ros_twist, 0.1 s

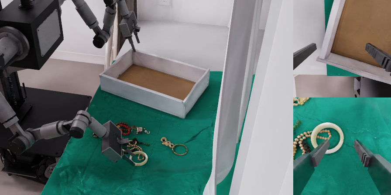R 558 -340 50, 56 18 -81, 28 -96 -1, 47. L 393 401 165, 30 0 -95, 1 -100 1, 92. Camera 880 -1479 1275, -18 78 -61, 98 22 0

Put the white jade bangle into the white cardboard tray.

right_twist: {linear: {x: 0.033, y: 0.024, z: -0.054}, angular: {x: 0.00, y: 0.00, z: 0.00}}
right_gripper: {position: 0.034}
left_twist: {linear: {x: 0.000, y: 0.000, z: 0.000}, angular: {x: 0.00, y: 0.00, z: 0.00}}
left_gripper: {position: 0.092}
